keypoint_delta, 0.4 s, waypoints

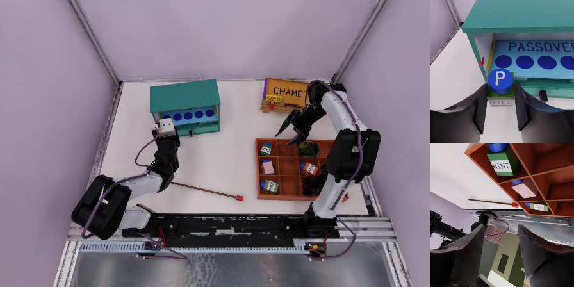R 245 793 466, -49 87 -7, 69 34 -63, 51. L -216 798 512, -23 8 97, 97 4 23, 38. Camera 954, -2 87 49, 100 2 0

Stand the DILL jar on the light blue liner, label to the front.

R520514480523521483562517531 L496496514465480492539485510
